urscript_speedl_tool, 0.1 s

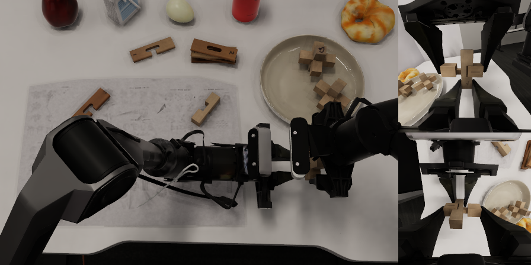R 200 736 247, -17 98 12, 0 -13 99, 69. L 188 780 245, 98 19 3, 0 16 -99, 19. Camera 859, 1 93 37, 100 -1 0

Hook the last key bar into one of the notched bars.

speedl(in_tool([-0.005, 0.018, 0.002, 0.00, -0.01, 0.03]), a=5) # right
rq_move(109) # right
speedl(in_tool([0.000, 0.000, 0.000, 0.00, 0.00, 0.00]), a=5) # left
rq_move(240) # left
